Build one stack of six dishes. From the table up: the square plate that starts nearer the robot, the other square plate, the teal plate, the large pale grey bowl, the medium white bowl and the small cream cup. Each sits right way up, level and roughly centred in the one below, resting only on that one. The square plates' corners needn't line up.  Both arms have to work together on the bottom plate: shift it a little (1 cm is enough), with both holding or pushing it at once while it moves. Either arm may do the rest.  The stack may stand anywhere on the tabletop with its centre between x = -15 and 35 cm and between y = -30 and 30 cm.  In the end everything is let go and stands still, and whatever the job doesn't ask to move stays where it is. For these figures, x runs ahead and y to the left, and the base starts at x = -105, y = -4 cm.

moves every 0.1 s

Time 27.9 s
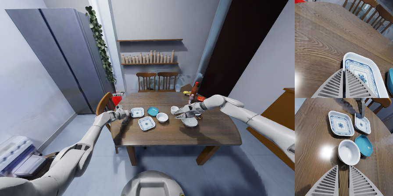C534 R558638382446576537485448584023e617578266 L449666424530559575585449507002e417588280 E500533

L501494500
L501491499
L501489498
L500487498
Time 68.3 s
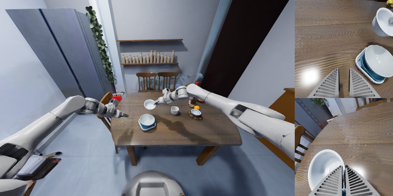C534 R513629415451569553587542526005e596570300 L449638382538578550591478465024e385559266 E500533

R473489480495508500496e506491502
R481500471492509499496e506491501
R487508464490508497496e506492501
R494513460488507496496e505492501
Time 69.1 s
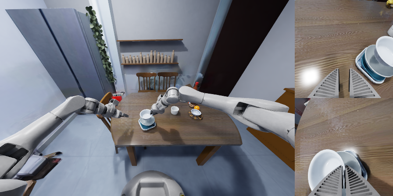C534 R507638387466586539593538498005e600565300 L449638382538578550591478465024e385559266 E500533

R501501494e501498500
hold
hold
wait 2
R501506499
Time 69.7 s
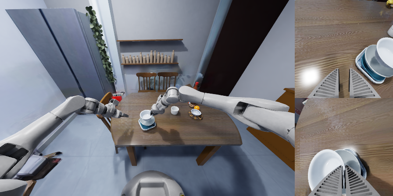C534 R507638386467586538593537497005e600565300 L449638382538578550591478465024e385559266 E500533

R500512500
R500511500
R499512499e502494502
R499514500e502493502
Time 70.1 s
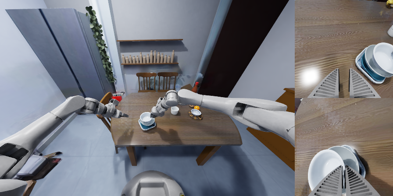C534 R507644385467587537593537497005e600565300 L449638382538578550591478465024e385559266 E500533

R500503506
R499505504
R499512501
R499511500
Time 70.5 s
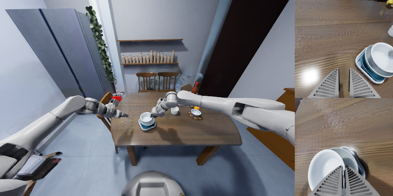C534 R507647386467586538593537497005e600564300 L449638382538578550591478465024e385559266 E500533

R499512499e500496502
R498514499e499496502
R498504504
R498502504
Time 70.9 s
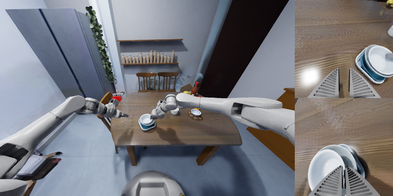C534 R507651386467586538593537497005e599564301 L449638382538578550591478465024e385559266 E500533

R499505502
R499506501
R499506499
R499504499500500500514
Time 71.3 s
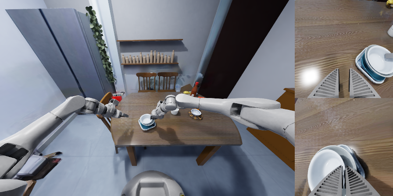C534 R507653386467586538593537497006e599564301 L449638382538578550591478465024e385559266 E500533

R498502499500500500507e500495503
R498500498500500500510e501493503
R497493500
R500492498
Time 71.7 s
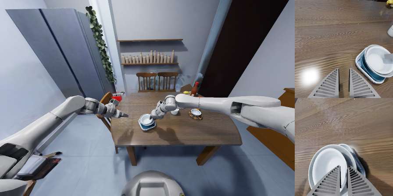C534 R507652385467586538593537497015e600562301 L449638382538578550591478465024e385559266 E500533

R502492497
R503491497
R503490498
R503488499
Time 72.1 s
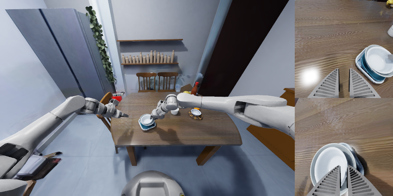C534 R508649383467587538593537497015e601561301 L449638382538578550591478465024e385559266 E500533

R503486499e507487501
R499487504e502487505
R496486511
R493489511
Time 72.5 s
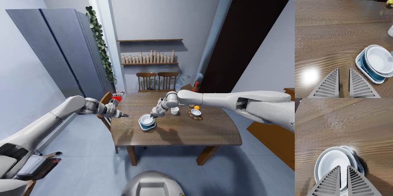C534 R508645385467586538593537496015e602557302 L449638382538578550591478465024e385559266 E500533

R493491508
R495494504
R497497501
R498499499
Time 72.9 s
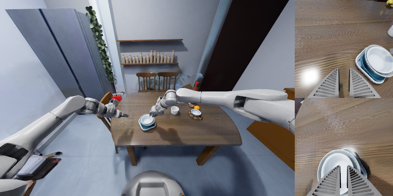C534 R506643387467586538593537496015e600557304 L449638382538578550591478465024e385559266 E500533

R499499499
hold
hold
hold
hold
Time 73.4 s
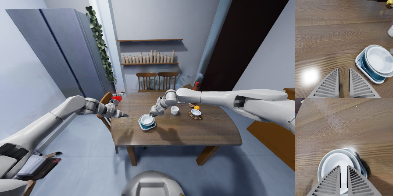C534 R506643387467586538593537497015e600557304 L449638382538578550591478465024e385559266 E500533

hold
R499501497
R499502494
R500503492
R502504493
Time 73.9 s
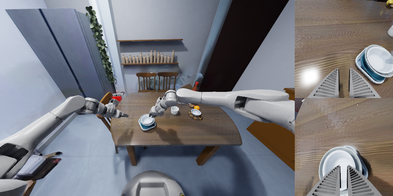C534 R505643385466586538593537497015e601557303 L449638382538578550591478465024e385559266 E500533

R503505493
R503506492e505494498
R502508495e503494500
R500502503
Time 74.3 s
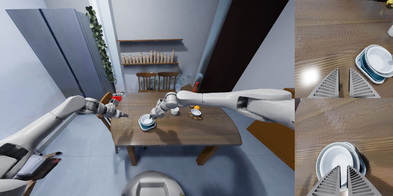C534 R506646382467587538593537497015e602556303 L449638382538578550591478465024e385559266 E500533

R500505503
R501508501
R500511500
R500513499
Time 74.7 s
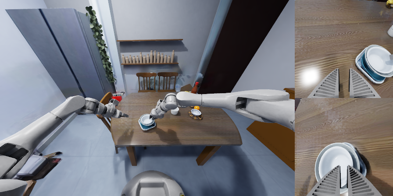C534 R506648383467586538593537497015e602556303 L449638382538578550591478465024e385559266 E500533

R501509499
R501505499e500496501
R501503500e500495501
R499498503
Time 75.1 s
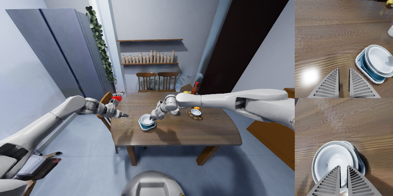C534 R506650382467587538593537497015e602556303 L449638382538578550591478465024e385559266 E500533

R499499502
R500494501
R500488500
R501489501
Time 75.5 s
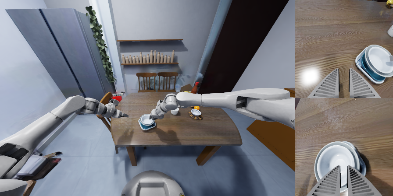C534 R506647382467586538593537497015e602555303 L449638382538578550591478465024e385559266 E500533

R501488501500500500513
R502486499500500500513
R502484499501500500508
R502485498e505486501
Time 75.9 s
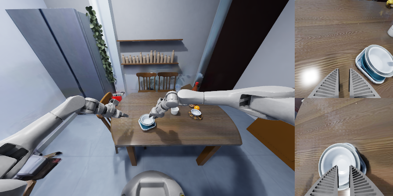C534 R506642381467586538593537497027e604553303 L449638382538578550591478465024e385559266 E500533

R502491500e503488502
R501494503
R501498501
hold
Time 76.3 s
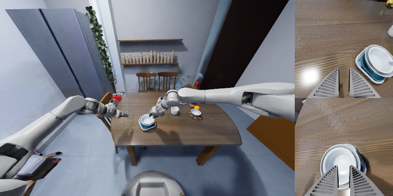C534 R506640382467586539593537497027e604550303 L449638382538578550591478465024e385559266 E500533

hold
hold
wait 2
R517507513501503496500e499498501
R561520544506509488500e499494502
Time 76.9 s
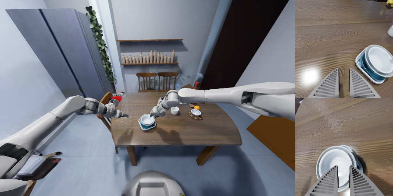C534 R513644386472587541594533494027e604549303 L449638382538578550591478465024e385559266 E500533

R614524578513515478500e500489503
R647509592517517473500e500486504
R589494557511510484500e500490503
R577483546510508486500e500491502
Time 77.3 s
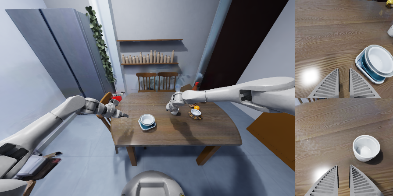C534 R558648413505582557598507480027e605546304 L449638382538578550591478465024e385559266 E500533

R573485538509506486500e500492502
R543487523506504492500e500495501
R508493508502501498500
R500498502
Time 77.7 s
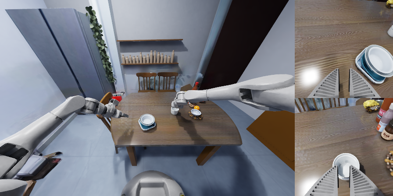C534 R572645420516577562597500476027e605544305 L449638382538578550591478465024e385559266 E500533

hold
hold
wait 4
R501503502500499500540
R502507503500499500540
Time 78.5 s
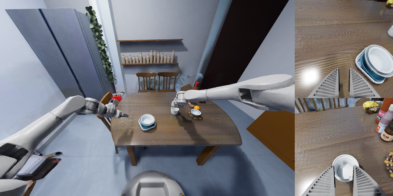C534 R573645422516576563597500476054e604544305 L449638382538578550591478465024e385559266 E500533

R503511503500499500540
R503512502500500500540
R503513501499500499537
R502513502500499500520
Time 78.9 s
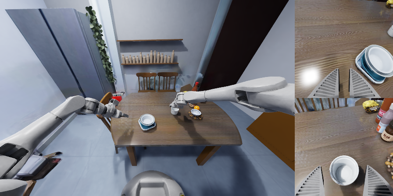C534 R574648424516576563597499476106e603546306 L449638382538578550591478465024e385559266 E500533

R502513501500499500507
R504513501
R503514503
R502515504
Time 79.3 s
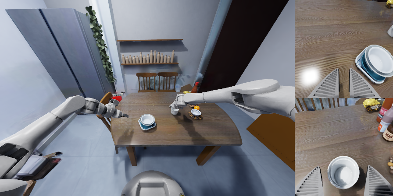C534 R576652426516576563597500476109e601549306 L449638382538578550591478465024e385559266 E500533

R500512501
R499511501
R500512502
R500512502
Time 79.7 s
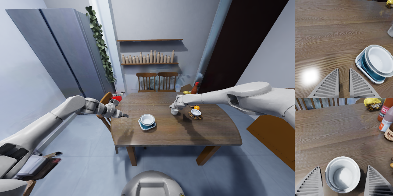C534 R576655428517576563597499476109e598551307 L449638382538578550591478465024e385559266 E500533

R499510501499500500495
R498508501499500500495
R497506499499499501460
R497504498499499501460
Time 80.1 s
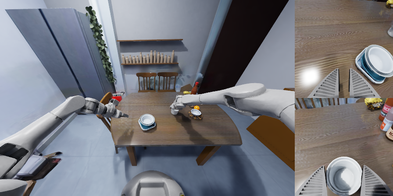C534 R576656429516576563597499476089e597552307 L449638382538578550591478465024e385559266 E500533

R499504497499500501460
R499504497499500500460
R499504497499500500460
R499501497
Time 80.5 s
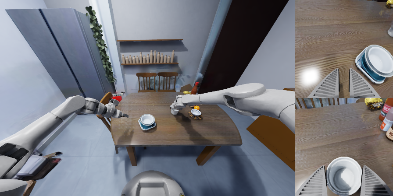C534 R576656429516576563597499476088e597552307 L449638382538578550591478465024e385559266 E500533

R499498497
R499493497
R500487499
R501488502
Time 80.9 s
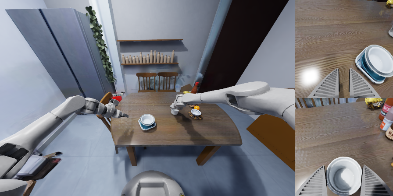C534 R576655427516577562597499476088e598551307 L449638382538578550591478465024e385559266 E500533

R501486503
R501484502
R501486503
R501491503
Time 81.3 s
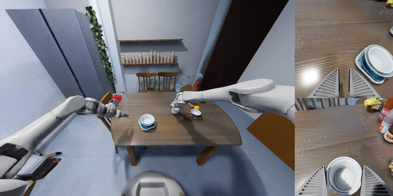C534 R576651427516577562597499476088e599549307 L449638382538578550591478465024e385559266 E500533

R501495502
R500496502
R500497502
R500497502
R500497502
R500498501
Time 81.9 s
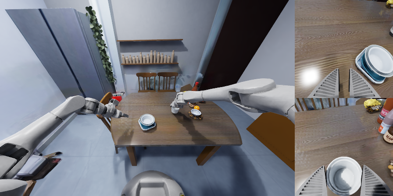C534 R576650428516576562597499476088e599548307 L449638382538578550591478465024e385559266 E500533

hold
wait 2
R486495501501496501490e501497500
R449485500501484502490e502489502
R405472492502470502490e502479504
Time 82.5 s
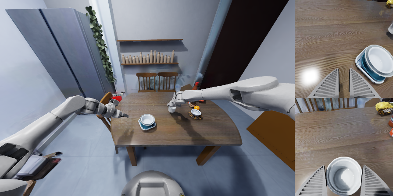C534 R561646428505576565600501492088e599545308 L449638382538578550591478465024e385559266 E500533

R375464472501460501490e502471505
R364459448501454501490e502466504
R374461427500453499490e502464503
R400468416500458497490e502467501
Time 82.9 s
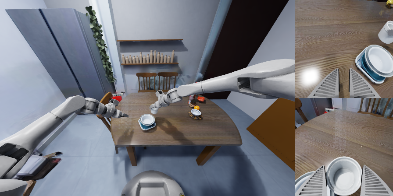C534 R509631405465575556585501552088e600533309 L449638382538578550591478465024e385559266 E500533

R432477424500467497490e502473499
R463488448499479498490e502483499
R489496479500491498490e501492499
R500501495
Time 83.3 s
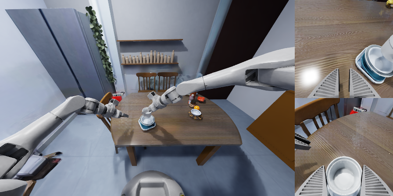C534 R495626388453576545569500572088e601527309 L449638382538578550591478465024e385559266 E500533

R502503498
R502503498
R502503498
R502503498
R502502499
R501501499
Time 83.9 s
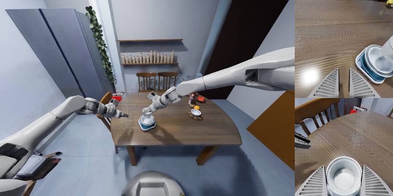C534 R495626387454576545569499572088e600527309 L449638382538578550591478465024e385559266 E500533

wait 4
R500506500
R500512500
R499516500
R498515500
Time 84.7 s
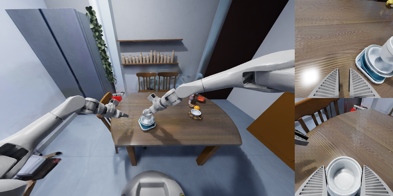C534 R496631387454577545569498572088e600529310 L449638382538578550591478465024e385559266 E500533

R498515500
R498515500
R497515499
R497515499
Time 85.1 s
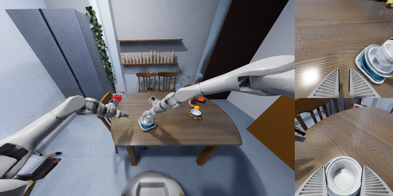C534 R496636388454577545569498572088e599532310 L449638382538578550591478465024e385559266 E500533

R497515499500501500490
R497515499
R498515500
R499516500
